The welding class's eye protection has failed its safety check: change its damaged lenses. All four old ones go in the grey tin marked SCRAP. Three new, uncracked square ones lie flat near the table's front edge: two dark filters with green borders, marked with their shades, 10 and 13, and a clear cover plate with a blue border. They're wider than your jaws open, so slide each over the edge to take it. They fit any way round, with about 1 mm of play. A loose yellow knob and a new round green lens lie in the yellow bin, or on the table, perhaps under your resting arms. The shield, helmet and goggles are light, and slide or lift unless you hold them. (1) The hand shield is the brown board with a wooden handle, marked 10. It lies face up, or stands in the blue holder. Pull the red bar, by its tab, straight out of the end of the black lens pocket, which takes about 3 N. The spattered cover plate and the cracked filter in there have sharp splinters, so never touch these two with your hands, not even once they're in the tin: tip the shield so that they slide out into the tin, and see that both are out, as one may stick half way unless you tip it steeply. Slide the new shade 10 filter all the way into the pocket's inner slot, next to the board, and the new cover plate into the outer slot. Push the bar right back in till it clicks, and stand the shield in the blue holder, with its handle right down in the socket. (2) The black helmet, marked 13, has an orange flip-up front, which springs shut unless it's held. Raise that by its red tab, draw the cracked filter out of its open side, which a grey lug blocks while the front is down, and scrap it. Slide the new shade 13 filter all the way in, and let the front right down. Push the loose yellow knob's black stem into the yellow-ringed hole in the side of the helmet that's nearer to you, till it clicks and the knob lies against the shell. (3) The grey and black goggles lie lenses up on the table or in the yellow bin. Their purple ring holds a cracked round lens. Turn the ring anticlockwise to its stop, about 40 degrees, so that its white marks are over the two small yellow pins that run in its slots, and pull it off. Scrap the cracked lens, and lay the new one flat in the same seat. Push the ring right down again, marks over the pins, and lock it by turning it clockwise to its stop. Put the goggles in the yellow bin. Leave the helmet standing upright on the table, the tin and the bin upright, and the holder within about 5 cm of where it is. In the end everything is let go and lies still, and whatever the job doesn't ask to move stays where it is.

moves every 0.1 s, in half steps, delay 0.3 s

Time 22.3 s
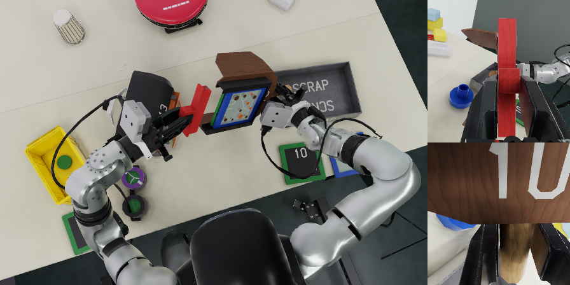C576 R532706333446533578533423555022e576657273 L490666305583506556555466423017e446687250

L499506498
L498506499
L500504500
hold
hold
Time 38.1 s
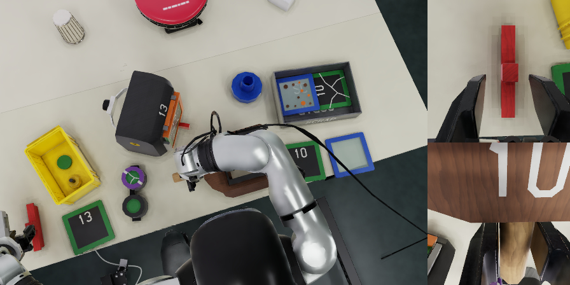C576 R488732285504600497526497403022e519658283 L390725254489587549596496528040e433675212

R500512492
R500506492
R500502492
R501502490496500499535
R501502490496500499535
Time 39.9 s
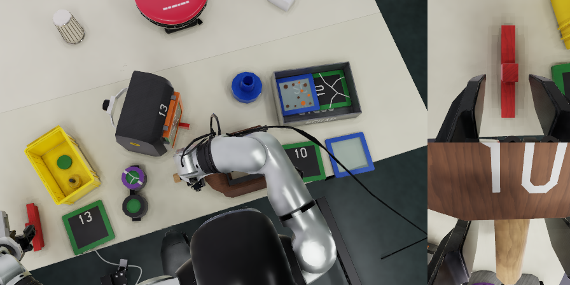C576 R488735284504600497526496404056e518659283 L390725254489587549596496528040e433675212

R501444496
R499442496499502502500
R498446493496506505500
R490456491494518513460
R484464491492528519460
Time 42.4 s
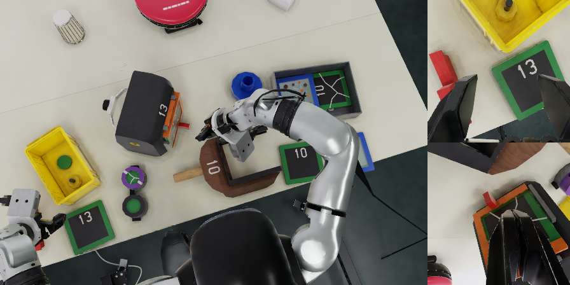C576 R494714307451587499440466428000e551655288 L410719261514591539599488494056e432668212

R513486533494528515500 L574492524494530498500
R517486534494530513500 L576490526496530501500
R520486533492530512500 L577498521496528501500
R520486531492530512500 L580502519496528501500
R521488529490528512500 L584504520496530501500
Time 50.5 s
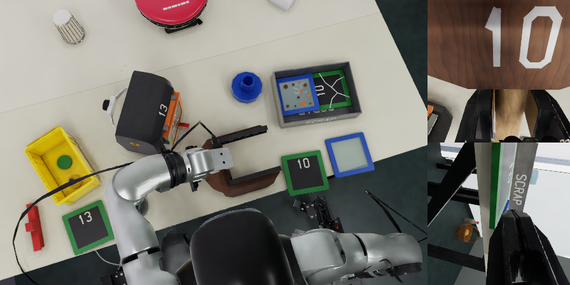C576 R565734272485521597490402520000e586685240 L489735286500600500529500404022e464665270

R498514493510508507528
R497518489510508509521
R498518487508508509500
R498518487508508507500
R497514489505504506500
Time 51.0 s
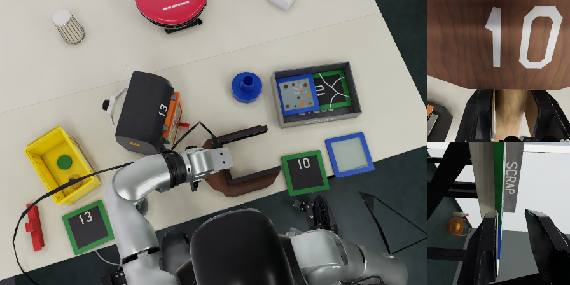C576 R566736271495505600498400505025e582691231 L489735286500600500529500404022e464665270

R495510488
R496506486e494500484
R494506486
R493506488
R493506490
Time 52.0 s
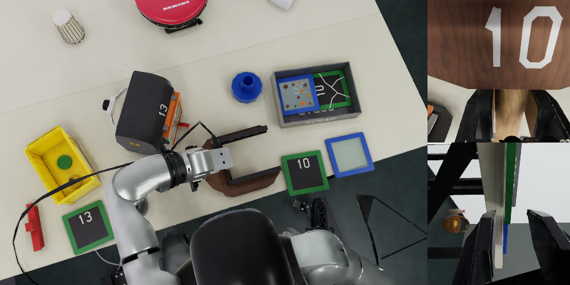C576 R566739271500499600502400499028e577695226 L489735286500600500529500404022e464665270

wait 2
R496500520
R494500536
R494498534
R499498533502500499500e497502495
R500498529e495502490
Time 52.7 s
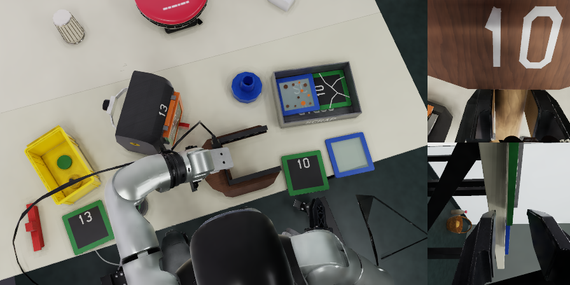C576 R565740271499500600503400500028e577695226 L489735286500600500529500404022e464665270

R497494530
R498496527
R497496524502498499500
R498496522
R498496522e497502497
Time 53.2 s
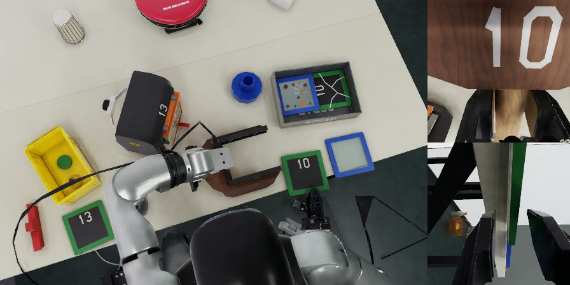C576 R564740277499500600503400500028e576696226 L489735286500600500529500404022e464665270

R500496523e495504494
R501494517
R501494511
R502496509
R500494508
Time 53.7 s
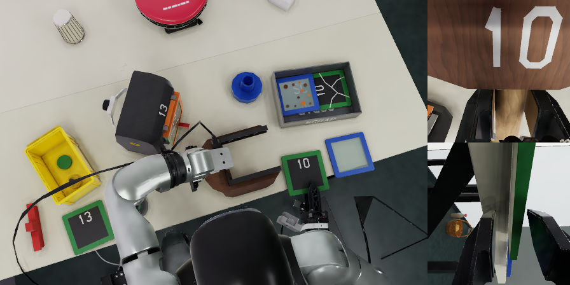C576 R563740281498501600503400501028e576697226 L489735286500600500529500404022e464665270

R500494508
R500494508
R500496508
R500496506
R500496506504500501472
R500496506504500501472
R500494506504500501484
R501500504500498500494
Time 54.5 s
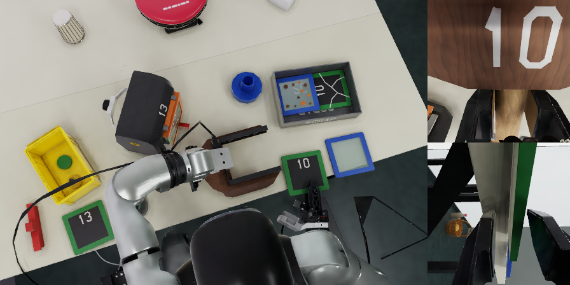C576 R563740281498501600503400501022e576697226 L489735286500600500529500404022e464665270

R501500504500498500494
R501500504500498500494
R501500504
R501500504
R501500504
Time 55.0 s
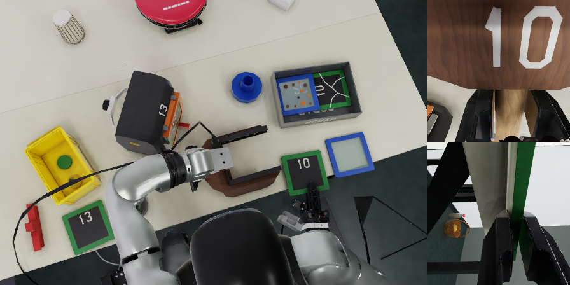C576 R563739281498499600503400499007e576696226 L489735286500600500529500404022e464665270

R500500506
R500500506
R501500504
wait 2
R505488497 L500492500
R510476493 L500484500
R512464493 L500470500
R514462496 L501458502
R509472498 L503448503
R506484500 L506442502
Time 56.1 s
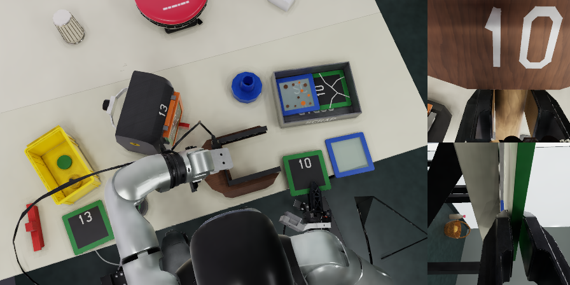C576 R564737280497500600503400500007e577695225 L489734285499600499530500404022e463664269

R502492501501498496494e500494487 L515452500501502488490
R499492502500492492494e503490490 L523466499502506478490
R490482505502478486494 L534482498506510466490
R481476509501468482494 L544488500511514462490
R476472510502462478494 L543488502516516459490
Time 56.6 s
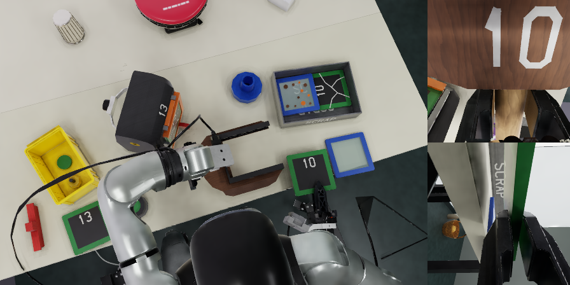C576 R566733280496499600502400500007e580690225 L489725285501600499529499404022e461658269

R472472509502460478494 L544482500519518458490
R469470514502458478494 L542474498519518456490
R466468517504458480494 L542470493519518456490
R458462523505458485494 L534464489520512454490
R454456530506458487494 L529462486520508454490
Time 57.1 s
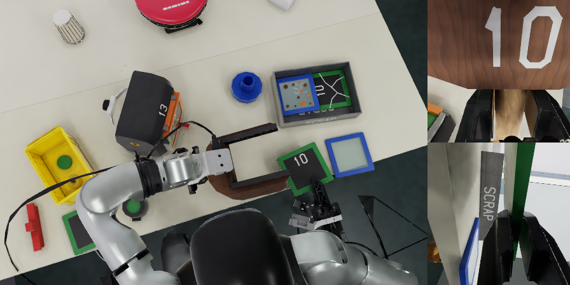C576 R561728283471500596488401497007e585685229 L495724284528596505522498402022e452659264

R448452537505458489494 L519460485519502456490
R444450542505460489494 L515458486521500458490
R456462531504470493494 L510464493517498470490
R454462528504472495494 L503466490518496474490
R449458531502472494494 L493466488520494475490
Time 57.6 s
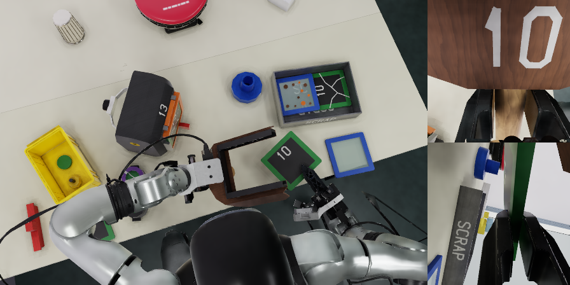C576 R552719290442504581478403489007e589676238 L499719280555582514520503402022e441662253

R451456533504472495494 L487468488519490477490
R447456532502472492494 L482466482523492480490
R444456534501472490494 L471466477524488482490
R445454530501474490494 L465470477523488486490
R446454526499476489494 L462474472522488490490
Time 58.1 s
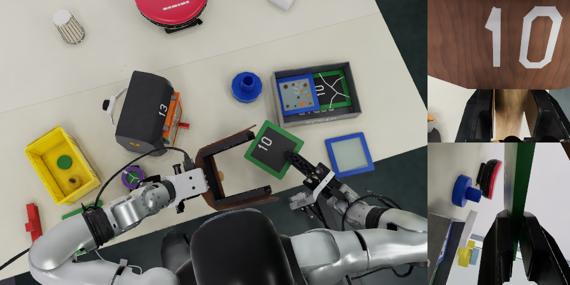C576 R541712296425507566475405483007e589668248 L495714278567569527530509405022e434662239

R445452525500474487494 L452478473522486496490
R447452524500476487494 L445484473519484499490
R448452520500478487494 L447490476515484500490
R450452514498478485494 L442498479510482501490
R450448514501478484494 L432506482509478505490
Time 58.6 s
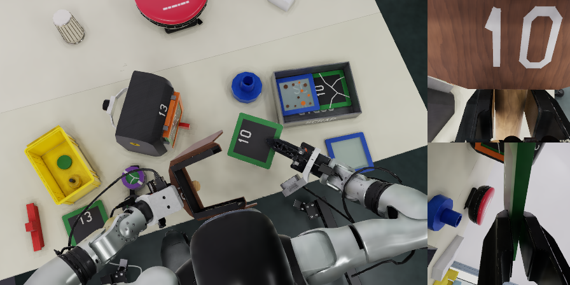C576 R529703301414517548469408477007e587661255 L483711273563561547545521413022e432656221

R453444509501478484494 L433510480505476504490
R458442507501478482494 L429514479501474504490
R463442506501480482494 L427516479499474504490
R464438502501480482494 L429520473499474504490
R466434496501478484494 L429522466497472503490
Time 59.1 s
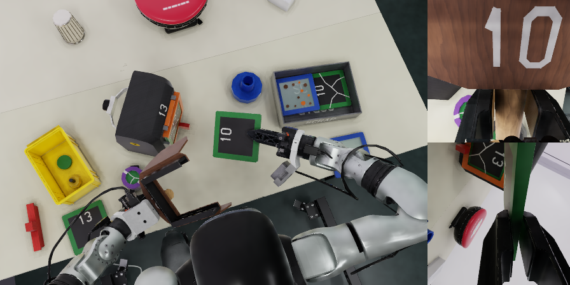C576 R518695303410530531461412472007e585657259 L468712270551560561558529423022e435650212

R469432493501478484494 L427524464494472505490
R471430485501476484494 L453514476497482503490
R473426479501474484494 L479506486498490499490
R478432481500478487494 L496500493
R478434477500476487494 L498500493
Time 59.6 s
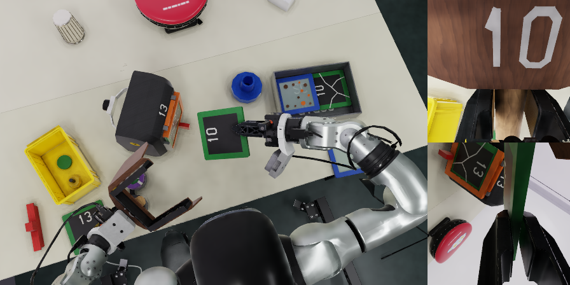C576 R510682302411544515454420462007e582661265 L452716265536563569570530436022e437648210

R475430472500474487494 L498500493
R473430471500474492494 L500500494
R472436467499474489494 L502500494
R467436463499472489494
R468440466498476493494
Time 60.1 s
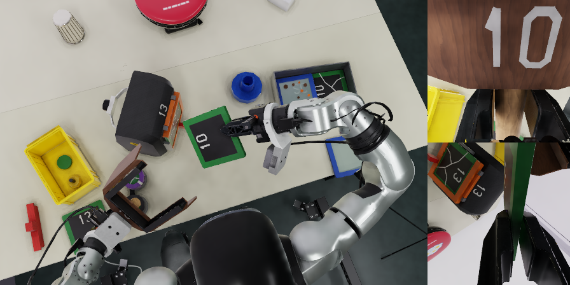C576 R504669297417556500452429448007e574658276 L451717264534563570572530437022e437648209

R470450466498478491494
R469456464499478489494
R464452460500476492494
R476464474497484497494
R481468478498488499494
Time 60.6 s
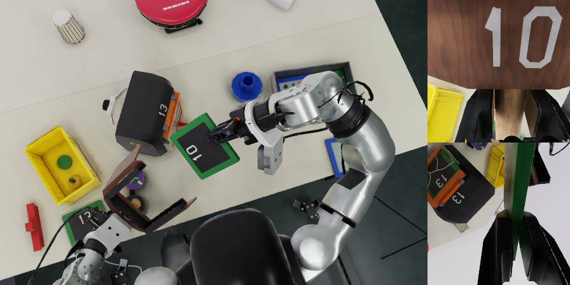C576 R497660290427567487454437438007e564651282 L451717263534563569572530437022e437648209

R482470476501490498494
R479468473502488499494
R482472476500490500494
R485474481499492502494
R485472481499492502494
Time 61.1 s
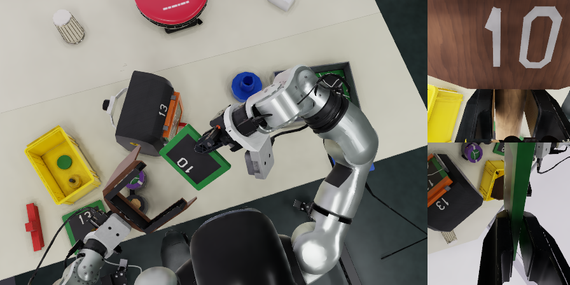C576 R492657285435573480456442431007e555645284 L451717263534563569572530437022e437648209

R483472480499492502494
R483472478499490502494e483470489
R489474482499492504494e489472486
R493478488498496506494
R494482492496498507494
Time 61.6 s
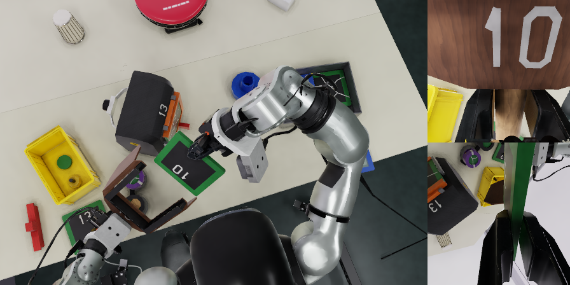C576 R490656282440577478457445428007e551643284 L451717263534563569572530437022e437648209

R494478492498498508494
R494478492498498508494
R494478492498498508494
R494482492498498506494
R496486493
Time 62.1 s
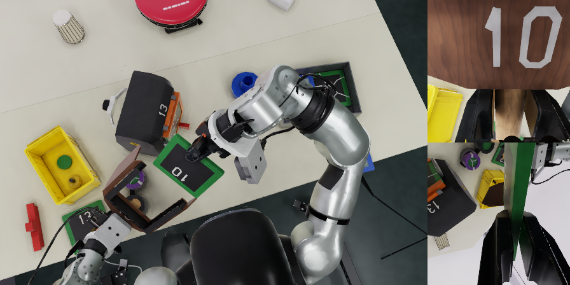C576 R489655281441577477457446427007e550640283 L451717263534563569572530437022e437648209

R497492495
hold
hold
hold
hold
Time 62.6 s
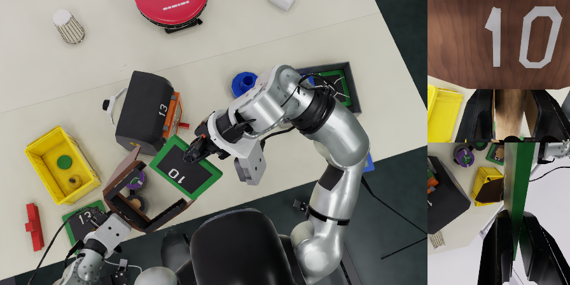C576 R488653280439576476460444428007e549639283 L451717263534563569572530437022e437648209

R496504499
R492506498
R488510497
R487516496
R487518496
R487518496
R488516499
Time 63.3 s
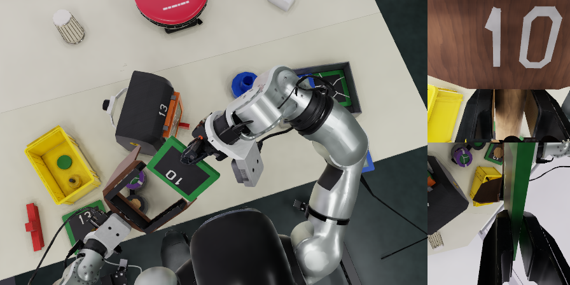C576 R487653279439575475460444428007e549639283 L451717263534563569572530437022e437648209

R488516499
R491512503
R491508508
R493506510
R494504513
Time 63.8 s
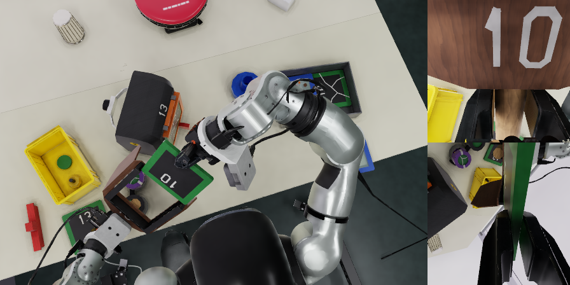C576 R485656279439575475460444428007e548641284 L451717263534563569572530437022e437648209

R497504510502502501494
R498504508
R501508504503506503494
R501510502505508506494
R504512501507510506494
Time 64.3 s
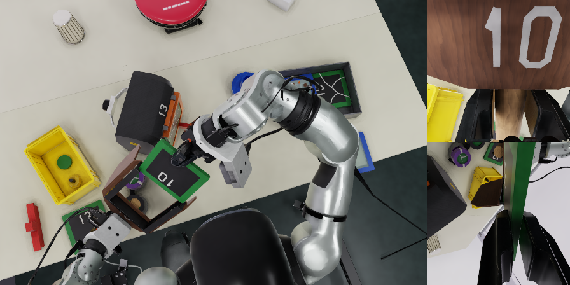C576 R483657279439575475460444427007e547641284 L451716263534563570572530438022e437648209

R502512499508508509494
R502512499506508508494
R501512496506506508494
R501512498505504504494
R501512498
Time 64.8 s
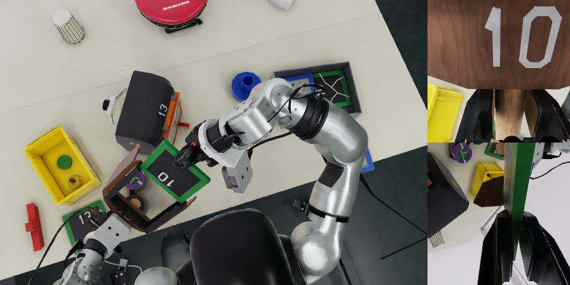C576 R484659279435573480459443428007e551643284 L451717263534563569572529438022e437648209

R498514499
R496514501
R494516500
R492516500
R494516500497498503494
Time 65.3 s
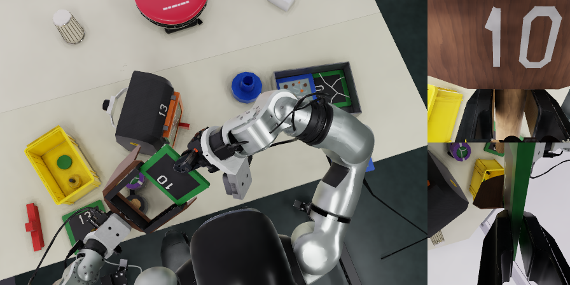C576 R484661278432571482460443428007e553645284 L451717263534564569572529437022e437648209

R495516503493496508494
R497514503490494512494
R497514503490494512494
R498508501495496509494
hold
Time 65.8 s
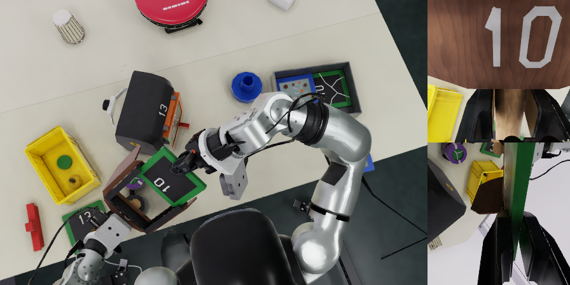C576 R482664277430568478462439430007e553647285 L451717263534564569572530437022e437648209

hold
hold
hold
R494506498
R488514497499498502494
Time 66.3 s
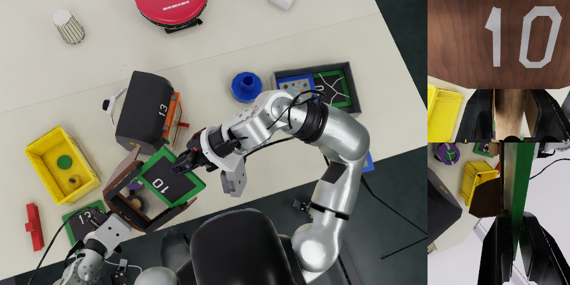C576 R482665278428564475466435432007e554650286 L451716263534563569572530437022e437648209

R478526491
R470534487
R465538484
R464540481
R476526489
